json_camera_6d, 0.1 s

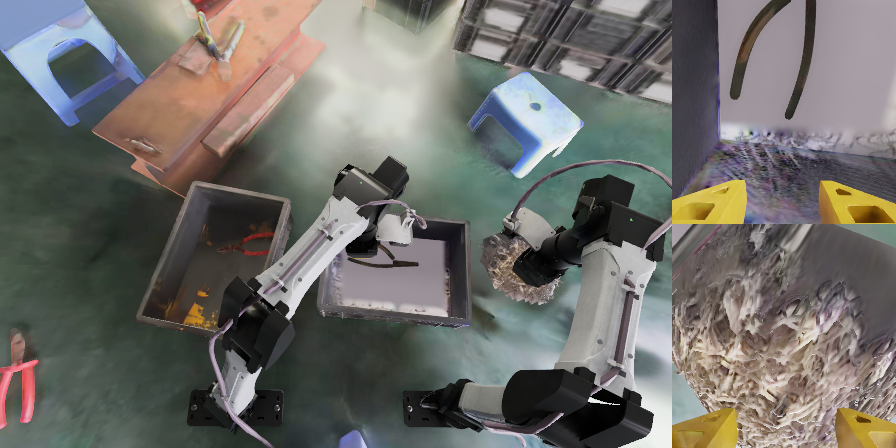R 384 74 701, 3 27 96, 76 -63 16, 42. L 56 36 770, 6 34 94, 0 94 -34, 31. Camera 877, 1 -39 -92
{"right": {"position": [0.384, 0.074, 0.701], "rotation": [-0.653, -0.723, 0.226, 0.757, -0.634, 0.158], "gripper": 0.042}, "left": {"position": [0.056, 0.036, 0.770], "rotation": [0.998, -0.025, -0.058, 0.004, 0.941, -0.339], "gripper": 0.031}}

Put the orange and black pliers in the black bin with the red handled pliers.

{"right": {"position": [0.384, 0.074, 0.701], "rotation": [-0.654, -0.721, 0.227, 0.756, -0.635, 0.159], "gripper": 0.000}, "left": {"position": [0.090, 0.031, 0.758], "rotation": [0.994, -0.057, -0.094, 0.026, 0.953, -0.303], "gripper": 0.033}}
